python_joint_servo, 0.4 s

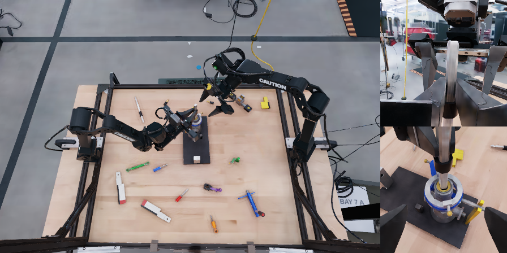R joints -37 107 88 -47 -41 -54, 163 -50 172, -34 64 -69, 89 45 -3, 74. L joints 2 109 45 71 -41 4, 130 0 202, 69 -72 8, -73 -69 1, 9. Camera -300 -2 1023, 40 2 -92, 1 -100 -2
right.servo_j([-0.643, 1.870, 1.535, -0.828, -0.717, -0.939])
right.gripper.move(0.074)
left.servo_j([0.035, 1.902, 0.783, 1.234, -0.723, 0.075])
left.gripper.move(0.009)

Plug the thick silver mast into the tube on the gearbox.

right.gripper.move(0.075)
left.servo_j([0.037, 1.929, 0.774, 1.270, -0.720, 0.081])
left.gripper.move(0.000)
